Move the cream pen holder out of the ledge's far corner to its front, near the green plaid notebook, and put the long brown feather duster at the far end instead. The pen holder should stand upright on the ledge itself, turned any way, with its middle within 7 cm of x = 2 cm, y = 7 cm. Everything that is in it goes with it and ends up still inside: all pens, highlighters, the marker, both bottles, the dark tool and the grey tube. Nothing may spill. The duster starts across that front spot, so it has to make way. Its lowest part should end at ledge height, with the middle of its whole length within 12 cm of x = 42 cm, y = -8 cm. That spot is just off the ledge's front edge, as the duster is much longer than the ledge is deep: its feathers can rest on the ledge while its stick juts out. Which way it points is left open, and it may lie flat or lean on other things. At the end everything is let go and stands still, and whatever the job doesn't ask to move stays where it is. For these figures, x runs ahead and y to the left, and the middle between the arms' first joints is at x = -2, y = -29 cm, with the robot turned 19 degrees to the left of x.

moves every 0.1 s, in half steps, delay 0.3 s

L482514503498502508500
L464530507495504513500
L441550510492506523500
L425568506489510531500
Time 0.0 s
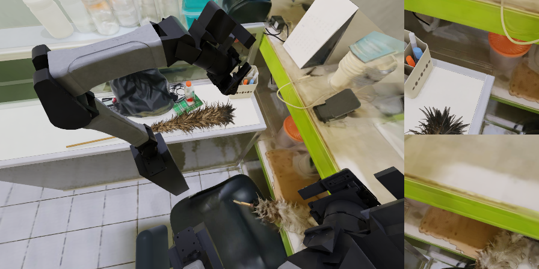C564 R570602253567565535547499412075 L521603346566567534546499411073

L419580497486512536500
L414584492483516538500
L413582491482516540500
L413584491482516540500
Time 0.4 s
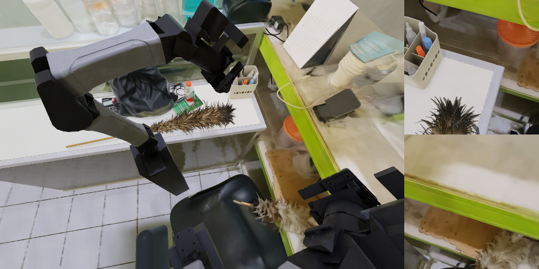C564 R570602253567565535547499412075 L514606350562571533546501411073

L414588490481518542500
L412592489479518541500
L411590490479516541500
L411586490479516541500
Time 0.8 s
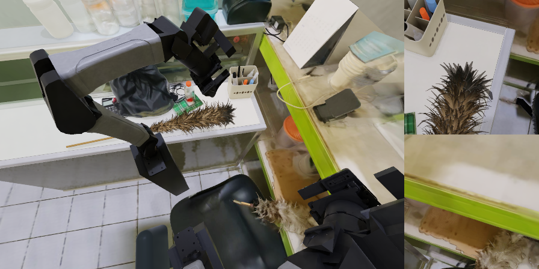C564 R570602253567565535547499412075 L503615352551581527542504410073

L414582492480516539500
L414580492480518539500
L412580493480516539500
L411578495480516539500
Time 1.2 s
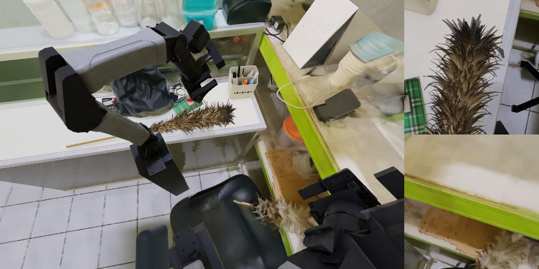C564 R570602253567565535547499412075 L491626354537591520538504407073

L410576497480516539500
L432556493485512530500
L435558493489512528500
L434564494489512528500
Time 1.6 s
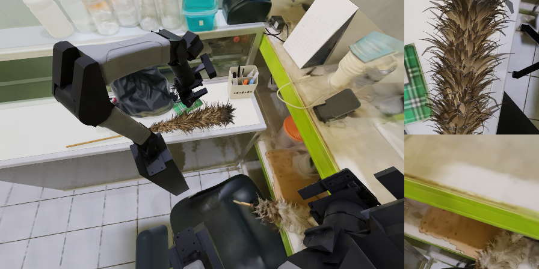C564 R570602253567565535547499412075 L480636355524597510532502405073

L427578499488512530500
L443560502491508525500
L454562504494508518500
L464560507497508512500
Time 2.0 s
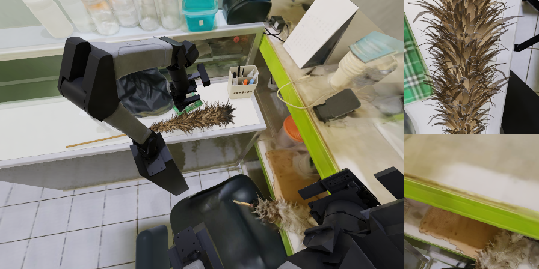C564 R570602253567565535547499412075 L471644355512599504527500404073

L463570504497506512500
L462566501495504513500
L473548503498504511500
L481538505500504507500
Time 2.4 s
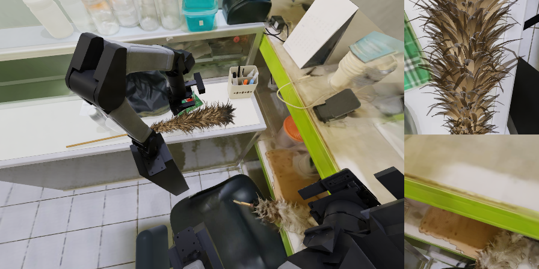C564 R570602253567565535547499412075 L465652356505600500525499403073

L483536502500504504500
L483536497
L482536492497502505500
L484532491497502505500
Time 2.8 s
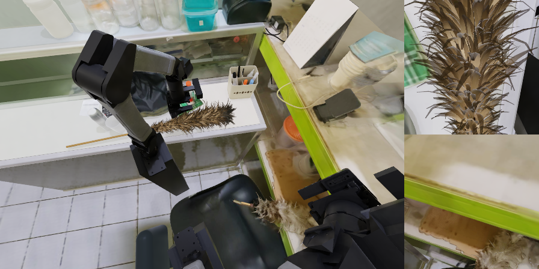C564 R570602253567565535547499412075 L462659357502600500524499403073

L484530491497500505500
L483530493496500507500
L483528490496500507500
L484524488496500507500
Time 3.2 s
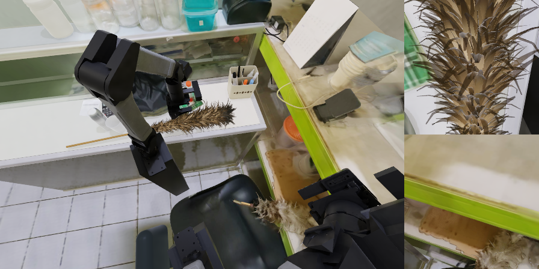C564 R570602253567565535547499412075 L461662357502600500523500403073

L485518487495500504500
L486514488495500504500
L485514487494500506500
L486512485494502506500
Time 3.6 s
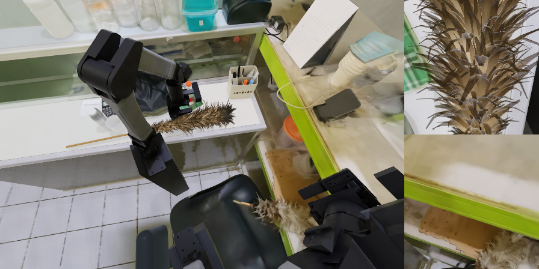C564 R570602253567565535547499412075 L461665358502600501523500403073

L487512483494502506500
L487510486494500506500
L492506491
L495502497
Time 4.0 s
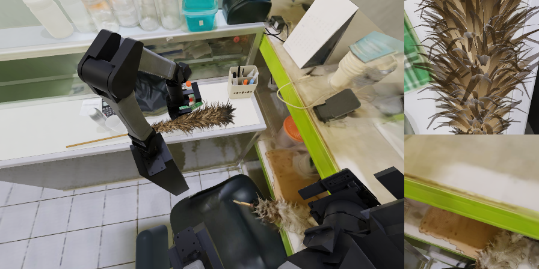C564 R570602253567565535547499412075 L460665358501600501523500403073

hold
hold
hold
hold
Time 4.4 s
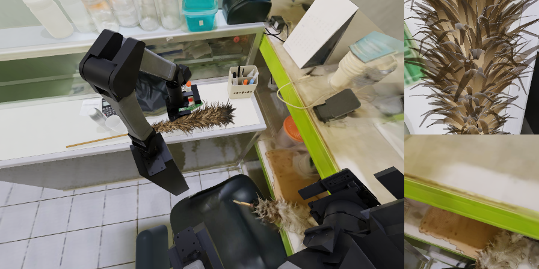C564 R570602253567565535547499412075 L459666357500600499523499403073

L499520497
L500538496
L502566497
L505582503504502498500
L511566513507502495500
L514564524511502493500
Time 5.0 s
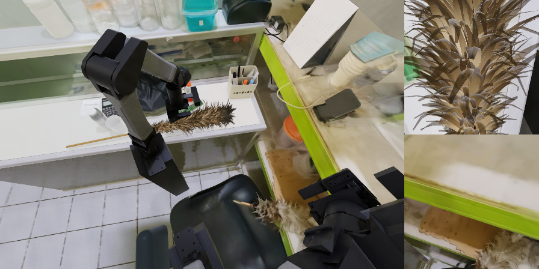C564 R570602253567565535547499412075 L458670355498600496523497403073

L519564532514502492500
L518566529513502494500
L515560522510502494500
L516544525510500494500
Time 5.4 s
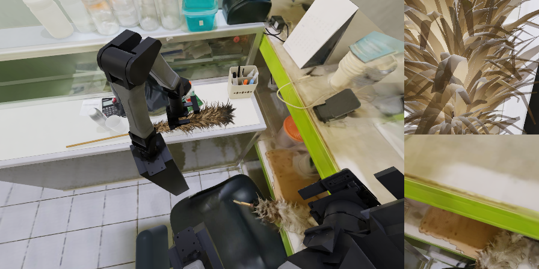C564 R570602253567565535547499412075 L457681353497600494523495403073

L516536528511500493500
L516522525510500494460
L514512520508500493460
L512504516507502495460
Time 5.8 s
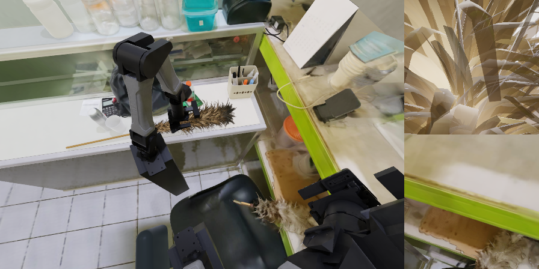C564 R570602253567565535547499412075 L457690353497600494523495403073

L511502513505502496460
L510502510505502496460
L510502510505500496460
L510502510504500498460
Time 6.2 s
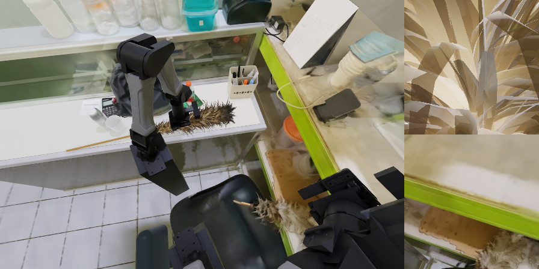C564 R570602253567565535547499412075 L458692354498600497523497403045

L508484507
L506466506
L504448505
L506436506
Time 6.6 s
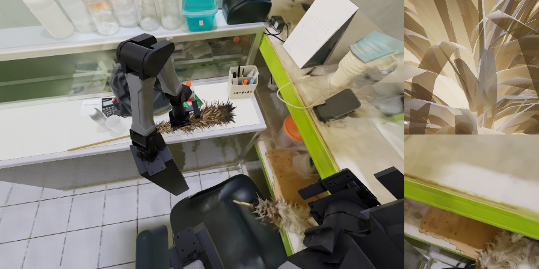C564 R570602253567565535547499412075 L458692355499600498523498403045

L504450505
L502470501
L500484496
L499488495
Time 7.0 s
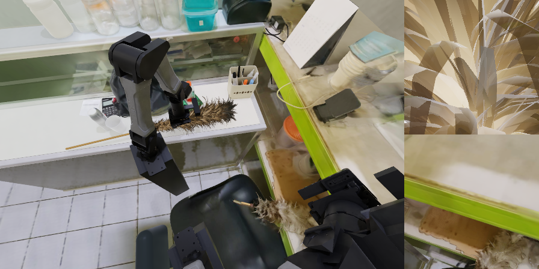C564 R570602253567565535547499412075 L459687356499600500523500403045

L503488499
L503488502
L504490505
L505492507
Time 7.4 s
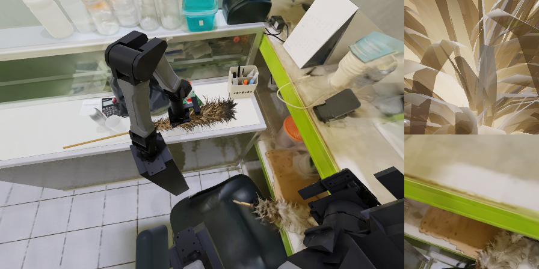C564 R570602253567565535547499412075 L458685355499600498523499403045

L504496505
hold
hold
hold
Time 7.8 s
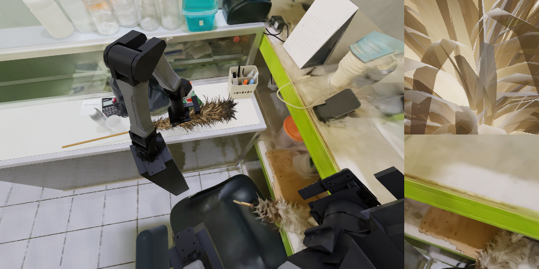C564 R570602253567565535547499412075 L459684356499600498523499403045

L502476501501498498490
L503450502
L508408507502492492490
L512382511503488488490
L515366511501482482490
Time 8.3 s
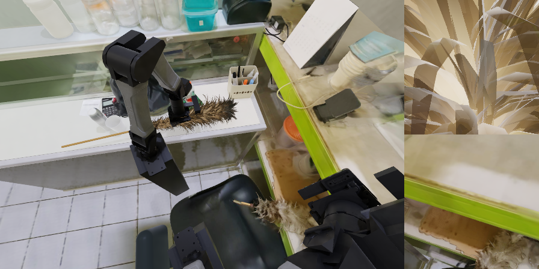C564 R570602253567565535547499412075 L459682356499600499523499403045

L514364504496478479490
L513368498492476477490
L515372495492474474490
L520374498494476471490
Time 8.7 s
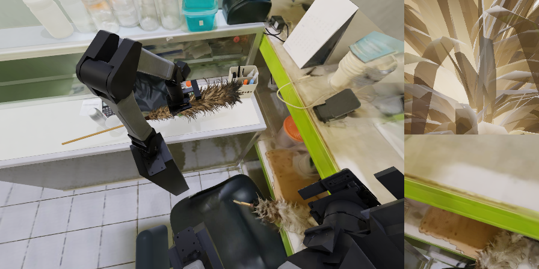C564 R570602253567565535547499412075 L462662362507599508528506404045

L525374505496476470490
L530374512500478468490
L533374519503478467490
L536374525505480464490
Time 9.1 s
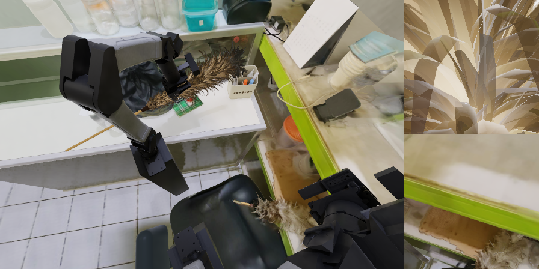C564 R570602253567565535547499412075 L465640367519597514540505409045

L539374529508482463490
L542376536510484462490
L545382542510484462490
L548388548509486461490
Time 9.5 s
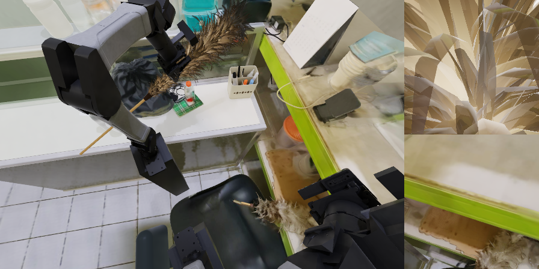C564 R570602253567565535547499412075 L470617373533591525551505414045

L550392554509486461490
L552394558510488462490
L557392558513486461490
L563392559517486462490
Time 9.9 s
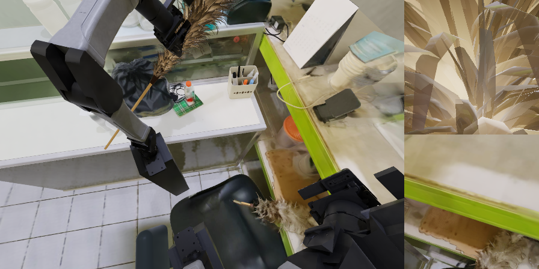C564 R570602253567565535547499412075 L476595381547580539558505419045

L568394562519484463490
L586400559521476464490
L601406558523470467490
L600446534516460477490
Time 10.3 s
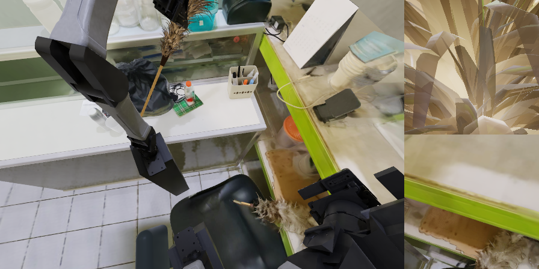C564 R570602253567565535547499412075 L483575389556566551565503424045

L590480520510450487490
L561504519504452493490
L541530510498450499490
L529548503494448503490
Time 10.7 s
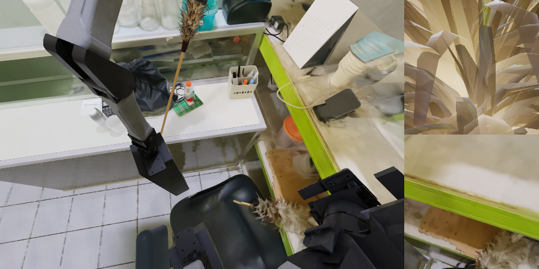C564 R570602253567565535547499412075 L499562391559552562572501431045

L523554497493450505490
L524558482493454505490
L519564479490456506490
L512574475489454507490
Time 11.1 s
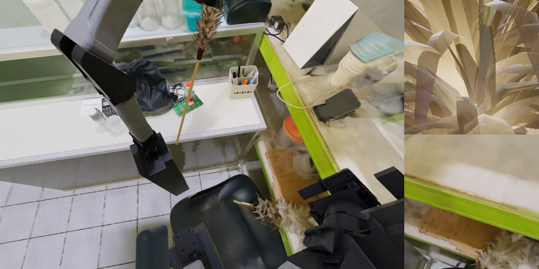C564 R570602253567565535547499412075 L508567387546555570583500444045

L503552488493464505490
L499560486490464506490
L501568482487464506490
L505586471483464509490
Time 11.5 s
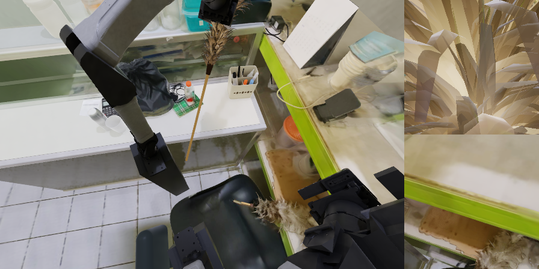C564 R570602253567565535547499412075 L513576381533561572591500458045

L508578474485472510490
L506586478484472512490
L503590479484468512490
L504600470482466511490
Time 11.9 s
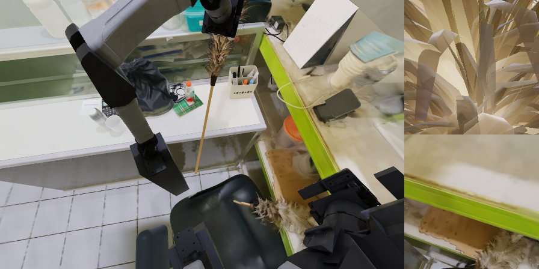C564 R570602253567565535547499412075 L514583375523565572595499470045

L504584477487472511490
L504586477484472512490
L503586479485468510490
L503598471482466511490
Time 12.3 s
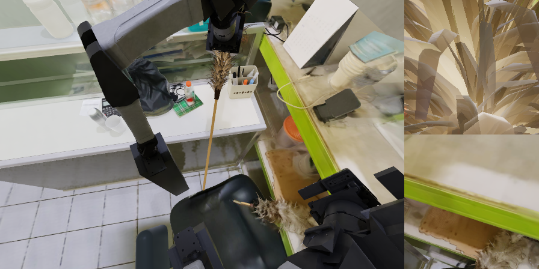C564 R570602253567565535547499412075 L515593369513572568598500481045

L500584477486474513490
L501584478486474513490
L504586477485472510490
L505598471482470511490
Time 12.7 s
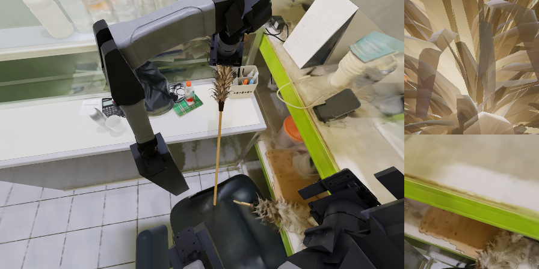C564 R570602253567565535547499412075 L516604364503578562600501494045

L502584476484478512490
L505588475481478510490
L508590474480476507490
L511602469475474507490
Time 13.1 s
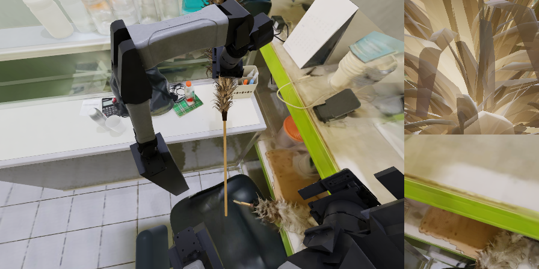C564 R570602253567565535547499412075 L517614360494583556600504505045

L513614469472472509490
L518616469470472508490
L520612473471472506490
L524610479469474505490
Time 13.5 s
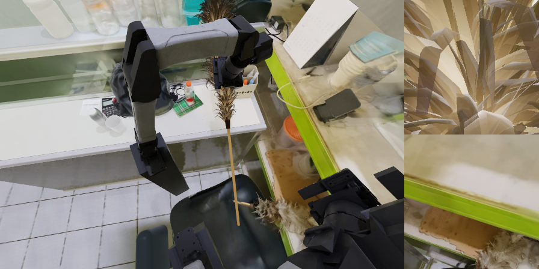C564 R570602253567565535547499412075 L518623357488587549599506515045

L528610488470474504490
L534610494469474501490
L541604505471476497490
L548598514473478494490
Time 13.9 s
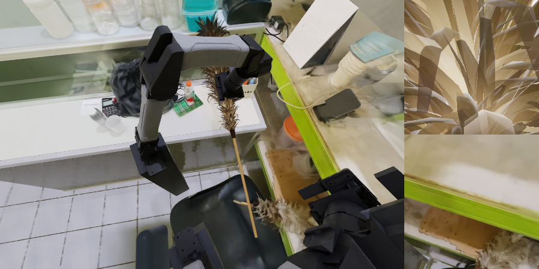C564 R570602253567565535547499412075 L521639352478592531596514526045

L551594516473480494490
L540574511480484495490
L534576513481486496490
L533578514481488496490
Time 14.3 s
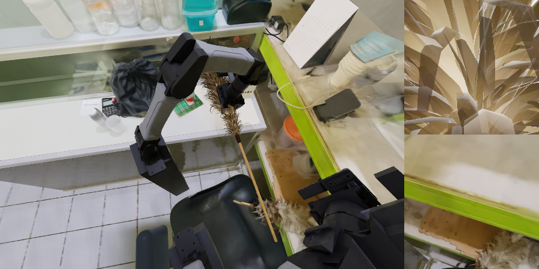C564 R570602253567565535547499412075 L525653352474595516592519534045

L539592520479486497490
L527580518482490499490
L522584515483490497490
L516580512485492498490
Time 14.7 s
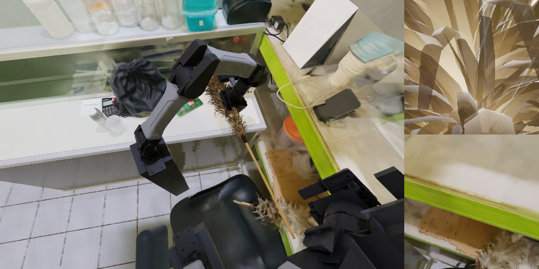C564 R570602253567565535547499412075 L532664354476597504590521538045

L520582514486494496490
L513570510489496498490
L505564507491498499490
L503556506493498500490
